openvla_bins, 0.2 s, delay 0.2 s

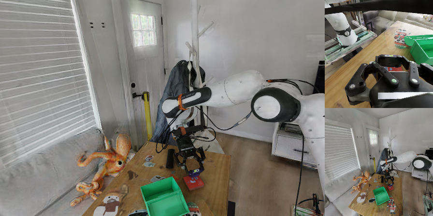R 143 274 767, 27 76 -59, -96 18 -22, 68. Camera 597, -6 -93 -36

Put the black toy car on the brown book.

128 133 131 127 128 127 80
